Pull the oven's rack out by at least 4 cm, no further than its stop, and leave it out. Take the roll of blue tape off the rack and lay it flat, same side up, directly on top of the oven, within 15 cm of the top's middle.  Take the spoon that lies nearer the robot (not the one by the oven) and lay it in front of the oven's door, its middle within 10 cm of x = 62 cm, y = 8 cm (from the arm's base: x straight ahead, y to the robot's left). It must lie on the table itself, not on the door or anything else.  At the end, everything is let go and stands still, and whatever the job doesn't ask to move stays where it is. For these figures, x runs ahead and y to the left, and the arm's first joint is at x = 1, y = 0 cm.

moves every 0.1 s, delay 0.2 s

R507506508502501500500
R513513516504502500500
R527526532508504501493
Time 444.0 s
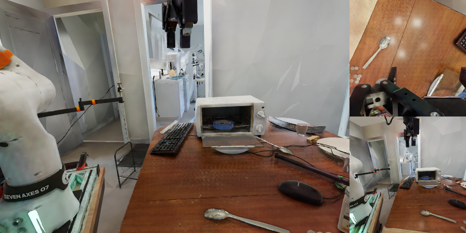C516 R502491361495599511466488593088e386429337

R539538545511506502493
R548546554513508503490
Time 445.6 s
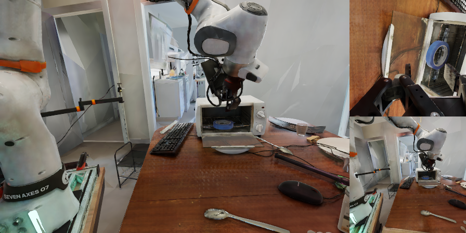C516 R551543423499579562495438579050e447437360

R567548560515507500495
R567547559515508500492
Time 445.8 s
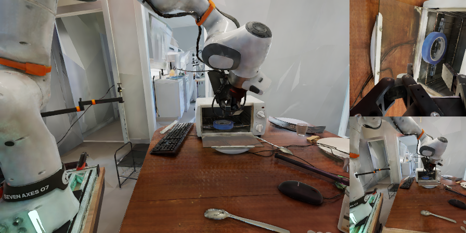C516 R558550432501574567498433574046e456444364

R567546557516508499495
R561540550514507499494
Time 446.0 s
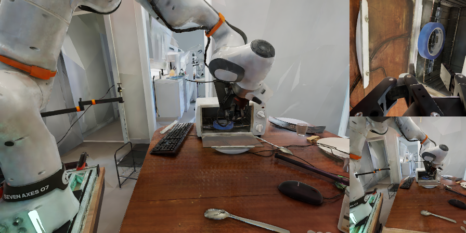C516 R565557440502570572502428570041e464452367

R555535544513506499500
R546524532510505498500
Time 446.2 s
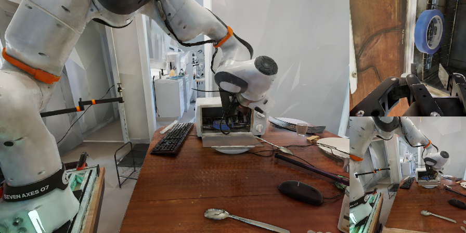C516 R572564448504565576505424565036e471460370

R538514524508504498500
R529505515506503497500
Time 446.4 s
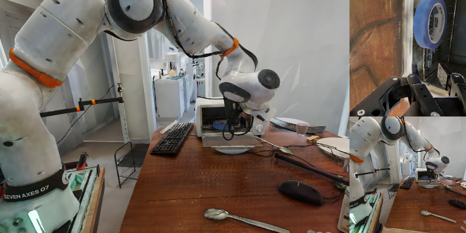C516 R577570454505561579507421561034e476470372

R522499509504503498500
R517496505503502498500
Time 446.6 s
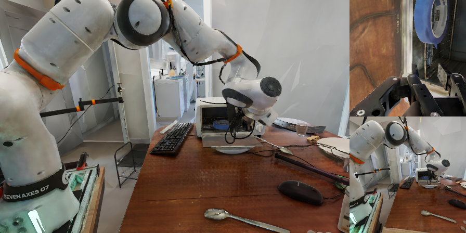C516 R580571456506560580507420559034e477472372

R514496504503502498500
R512497503503502499500
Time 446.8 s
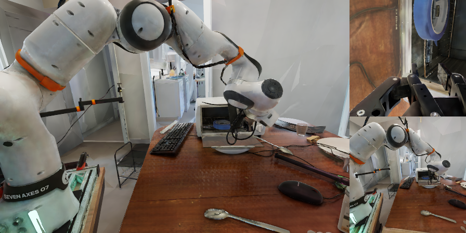C516 R581571456507559580506419559034e478474372

R510498503502502499500
R508500502
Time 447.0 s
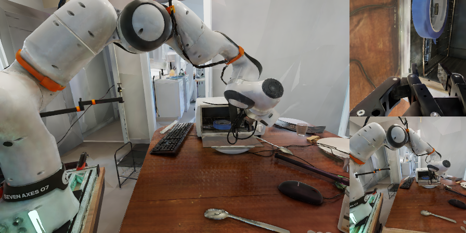C516 R582571456507559581506419558034e478474372

R506500502
R503500502
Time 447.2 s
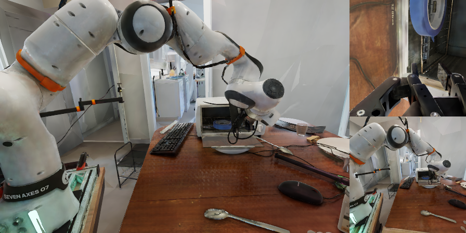C516 R583570457508558581507418558034e479475372

hold
hold
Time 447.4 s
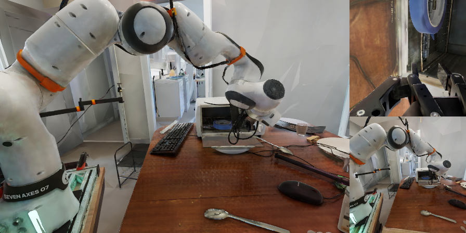C516 R584571457509557581507418557034e479476372

hold
hold
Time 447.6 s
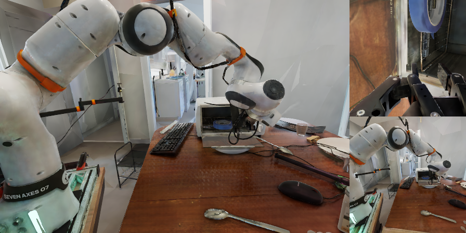C516 R584571457509557581507418557034e479476372

hold
R500505508
R501511517
R502518527
R504523534
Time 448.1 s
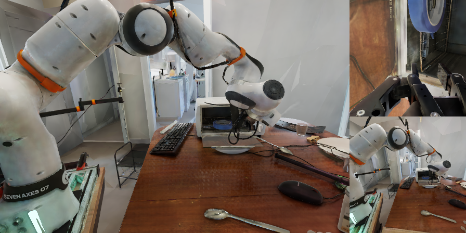C516 R584571458509557582506418557034e479477373

R505525535
R506523533
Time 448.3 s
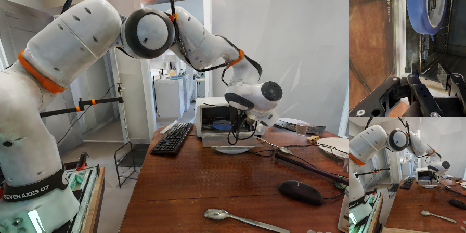C516 R584573462509557582506418557034e480480374

R507520529
R507518525
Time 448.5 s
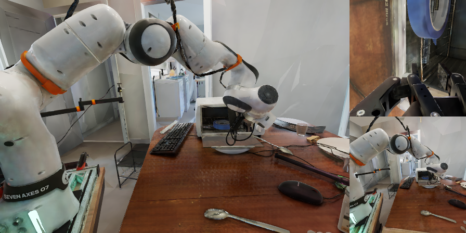C516 R584577467509557582506418557034e480484377

R507515521
R507514518
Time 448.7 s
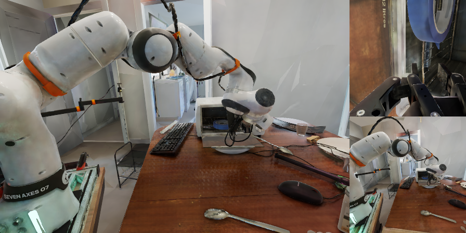C516 R584579471509557582506418556034e481488379

R506512516
R505512514
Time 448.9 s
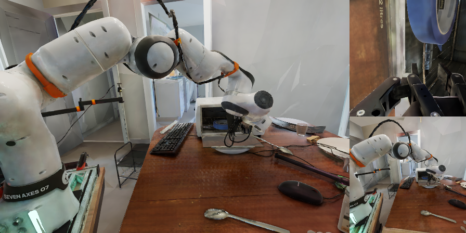C516 R585581474509556582507417556034e481492380

R504509510
R502507507
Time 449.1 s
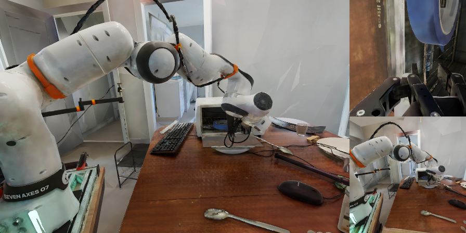C516 R585582476509556583507417555034e481494381

R502504504
R501503502
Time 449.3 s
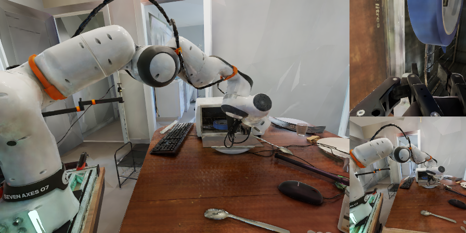C516 R586583477509556583507417555034e481496382

R500503502
R499503501
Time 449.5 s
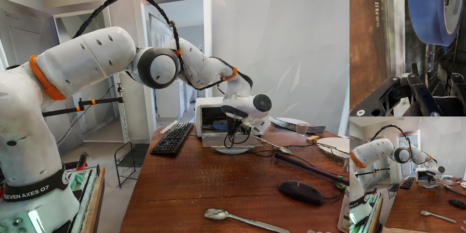C516 R586583477509555583507417555034e481497382

R499503501
R500503501
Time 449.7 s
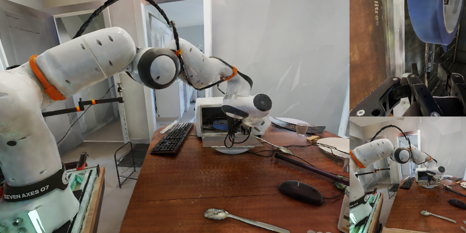C516 R586583477509556582507417556034e481497382

R500502500
hold
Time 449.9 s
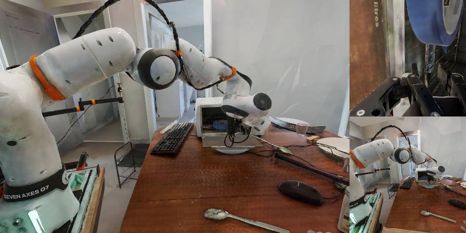C516 R586583478509557582507418557034e481498382

hold
hold
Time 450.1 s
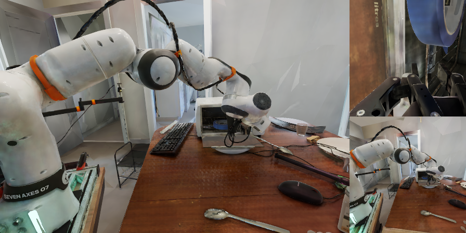C516 R586584478509558581507418557034e481498382

hold
hold
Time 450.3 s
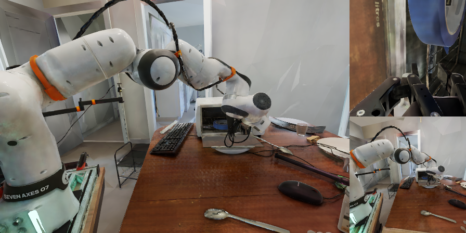C516 R586584477509558581507418557034e481498382

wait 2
R499500500501500500465
R500500501501500500465
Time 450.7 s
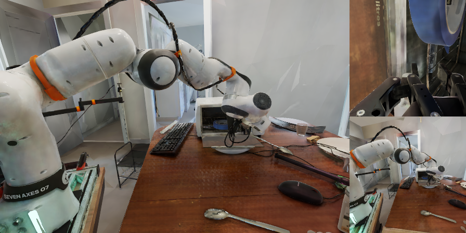C516 R586584477509558581507418557034e481498382

R500500501501500500468
R500500501501500500478
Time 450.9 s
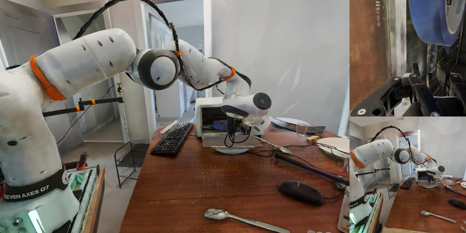C516 R586584477509558581507418557022e481498382

R499501500500500500487
R499501500500500500488
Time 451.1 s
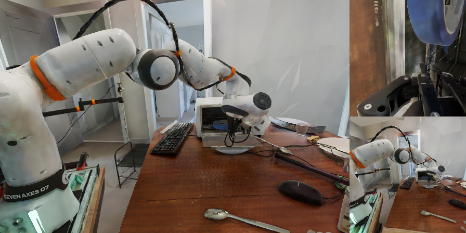C516 R586584478509558581506418557012e481498383

R498501492500500500488
R498501484
R496501472
R495501459
R493501448
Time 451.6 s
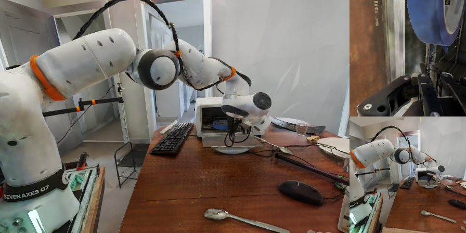C516 R586584477509558581506418557012e481497382

R492501441
R492501440
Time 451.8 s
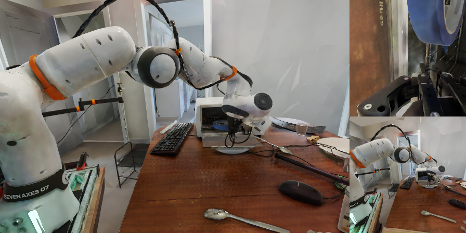C516 R586584474508557582507418557012e481495380

R493501442
R493501451
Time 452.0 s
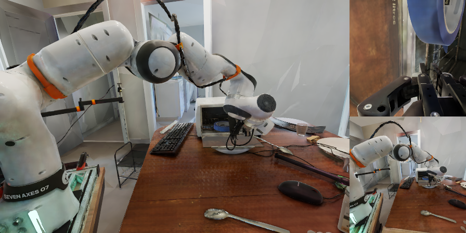C516 R585584466507557582507418556012e482490376

R494501459
R495501470
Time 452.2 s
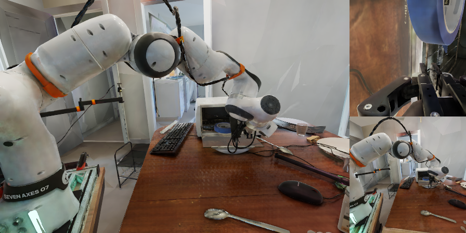C516 R584584461507557582507418556012e482488374

R496501478
R497501483
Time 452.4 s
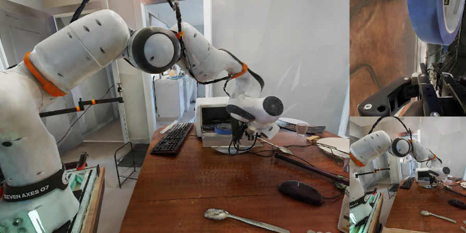C516 R584584458507557582507418557012e482486373

R497501485
R497501486
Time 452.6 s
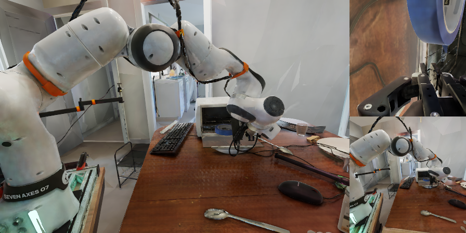C516 R584584457507557582507418557012e482485372

R497501488
R498501491
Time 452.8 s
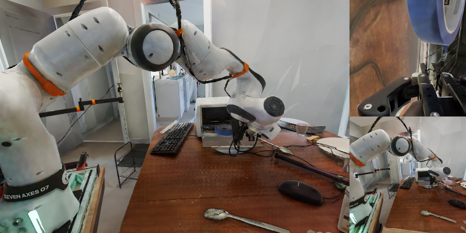C516 R584584456508557582507418557012e482485372

R498501496
hold
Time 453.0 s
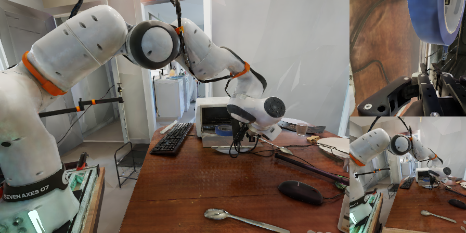C516 R584584454508557582506418557012e482483371

R499501502
R499501503
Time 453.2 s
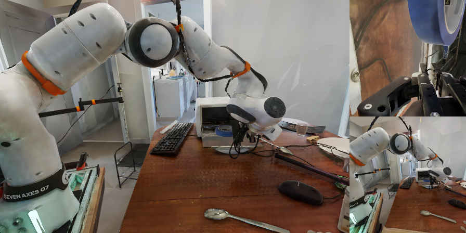C516 R583584453509557581506418557012e482483371

R499501503
R499501503
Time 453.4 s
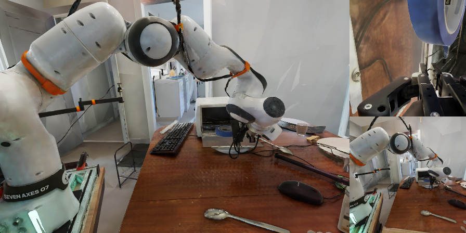C516 R583584453509558581506418557012e482482371

R499501503
R499501503
R499501503
R499501503
R499501503
R499500503501500501524
R499500502501500501524
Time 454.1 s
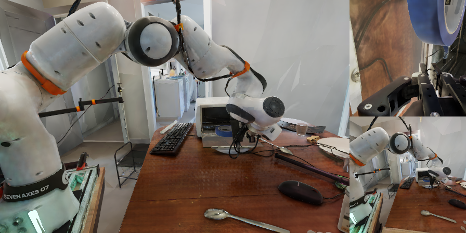C516 R584584453509558581506418557012e482482371

R498493493501500501523
R497484484501500501515
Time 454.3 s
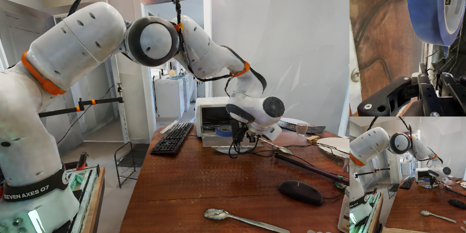C516 R583584453510558581506419558021e482482371

R493471481492498496509
R487460479484496491500
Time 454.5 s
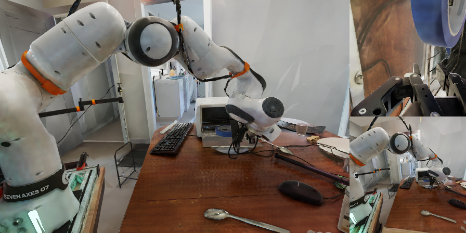C516 R583585452509558581507419558036e482482371

R478452483474493485506
R469449488468491483500
